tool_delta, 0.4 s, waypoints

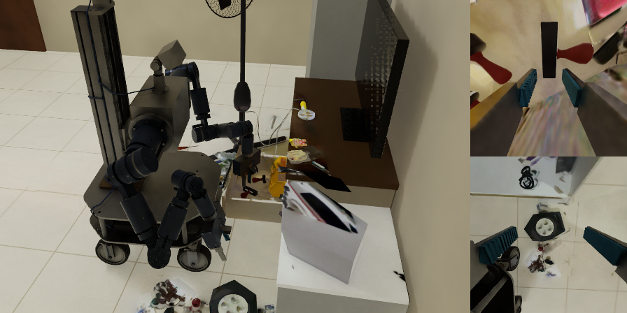R -37 1146 1076, 33 94 -4, -12 0 -99, 92. L 56 1251 1601, 0 100 -6, -64 -5 -77, 35. Camera 1605, 0 56 83, 100 0 0

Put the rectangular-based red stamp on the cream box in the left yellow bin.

R500500500500500500500 L498499535500500500499
